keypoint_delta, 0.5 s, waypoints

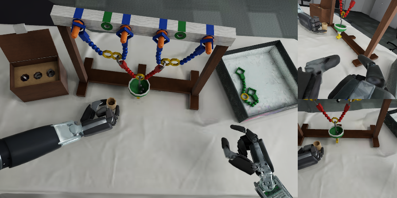R 263 611 170, -73 21 66, 61 -25 75, 35, tips 9 14 127, 9 77 144, -2 35 87, -18 32 83, -36 29 82. L -74 723 297, 45 21 87, 87 9 -48, 29, tips -7 8 126, -5 68 144, 4 33 85, 21 31 80, 37 31 78. Camera 757, 6 91 41, 100 -7 0

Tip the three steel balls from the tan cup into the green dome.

R500500500497502496503499504t500500500i500500500l500500500 L497511505486505505517514488t500500500m500500500l500500500
